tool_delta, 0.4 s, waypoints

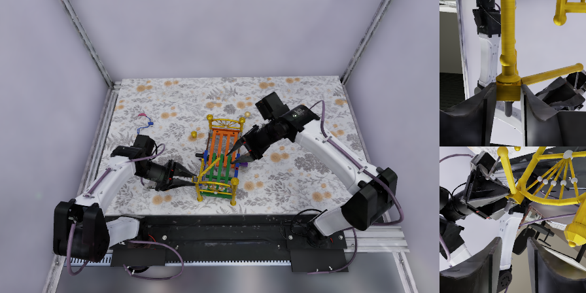R 30 700 376, -66 75 -2, 56 47 -68, 26. L -108 777 330, 83 55 -11, 13 -1 99, 23. Camera 949, -2 86 51, 100 2 0

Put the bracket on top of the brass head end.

R508507487497498498501 L500500500500500500477
